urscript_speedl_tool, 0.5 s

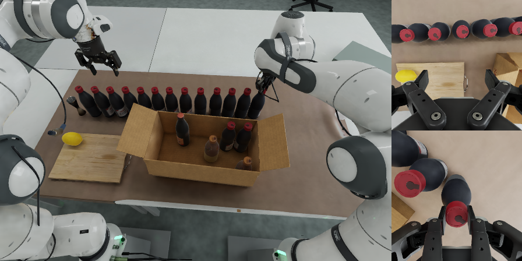R 304 677 631, 1 100 0, 77 0 64, 32. L -360 538 591, -1 100 -1, 100 1 -9, 87. Camera 871, -1 85 52, 100 1 0

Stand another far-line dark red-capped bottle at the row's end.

speedl(in_tool([-0.002, -0.001, -0.001, 0.00, 0.00, 0.00]), a=5) # right
rq_move(254) # right
speedl(in_tool([0.000, 0.000, 0.000, 0.00, 0.00, 0.00]), a=5) # left
rq_move(0) # left
